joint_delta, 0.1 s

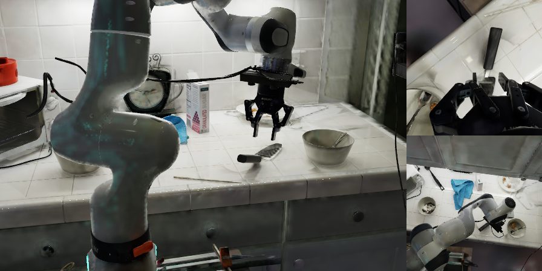R joints -34 15 -21 -111 4 112 -15, 322 -435 81, -16 17 -97, 65 76 2, 50. Camera -853 45 572, 90 -23 -36, -25 -97 -1

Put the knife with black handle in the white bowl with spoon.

R513472496468489481549499
